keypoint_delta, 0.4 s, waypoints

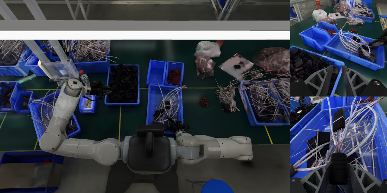R 226 1195 418, -26 56 79, 96 23 16, 29. L -218 951 558, 79 55 27, 36 -5 -93, 17. Camera 1283, 2 88 47, 100 -2 0

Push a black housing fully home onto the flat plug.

R498501499528507505472493496 L500500500499500504502500496
